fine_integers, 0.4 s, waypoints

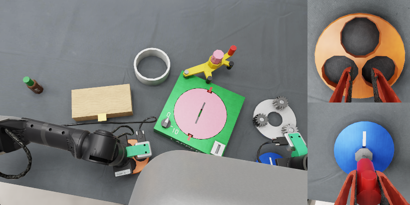R 241 -280 86, 0 -1 -100, 21 -98 1, 22. L 225 165 21, 4 -16 -99, -94 -33 2, 21. Camera 160 73 787, 31 4 -95, 13 -99 0
24067,-27965,8569,31186,3254,38,2187,22463,16515,2100,24695,-17476,1875,2096

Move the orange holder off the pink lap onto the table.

24092,-27932,8612,31192,3258,5,1030,22558,16618,3518,24863,-17420,1975,2116
